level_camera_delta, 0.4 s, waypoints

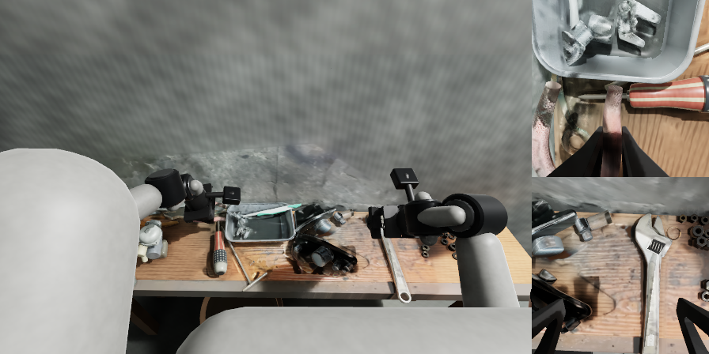R 284 516 353, -2 85 53, 100 1 3, 89. L -160 600 428, 17 98 11, 7 10 -99, 15. Base. Camera 671, -1 71 70, 100 1 0

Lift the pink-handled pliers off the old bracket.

L530495483503461497485 B500500500
